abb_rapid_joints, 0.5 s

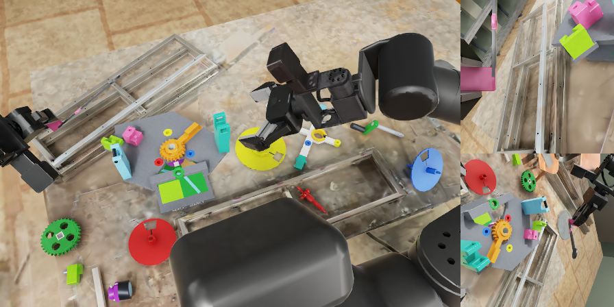R joints -83 -82 65 -138 -99 45 0, 387 -123 327, 45 69 -57, 84 -55 0, 106. L joints -69 61 -56 -89 -48 -40 -42, 593 274 254, 66 -29 -69, -9 88 -46, 27. Camera 12 44 877, 48 -18 -86, -35 -94 0
T_ROB_R: MoveAbsJ [-83.0,-81.8,65.2,-138.0,-99.3,44.5,0.1], vmax, fine, tool0;
T_ROB_R: g_MoveTo 106.4;
T_ROB_L: MoveAbsJ [-69.1,61.3,-55.9,-89.0,-47.9,-40.4,-41.7], vmax, fine, tool0;
T_ROB_L: g_MoveTo 27.5;

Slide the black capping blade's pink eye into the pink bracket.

T_ROB_R: g_MoveTo 106.6;
T_ROB_L: MoveAbsJ [-68.4,60.4,-56.5,-91.7,-71.4,-39.4,-19.0], vmax, fine, tool0;
T_ROB_L: g_MoveTo 0.0;
